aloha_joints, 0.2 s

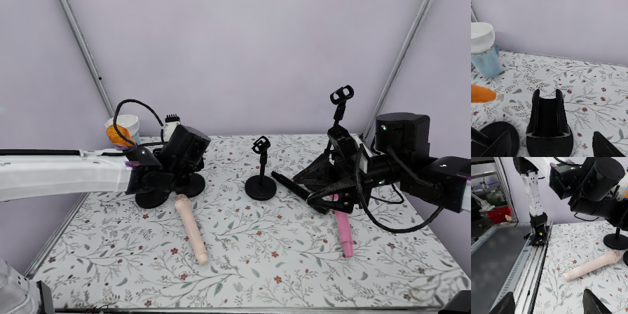R joints 29 69 47 -1 -70 -13, 177 -116 278, -18 97 -14, 98 16 -15, 59. L joints -49 96 66 -13 -55 -37, 374 177 208, 90 21 -38, 23 -97 0, 70. Camera -91 9 579, 77 2 -64, 2 -100 -1
[-0.853, 1.668, 1.158, -0.231, -0.961, -0.638, 0.76, 0.509, 1.206, 0.813, -0.012, -1.227, -0.225, 0.64]

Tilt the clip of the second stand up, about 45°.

[-0.790, 1.707, 1.204, -0.242, -0.869, -0.618, 0.76, 0.509, 1.206, 0.813, -0.012, -1.227, -0.225, 0.65]
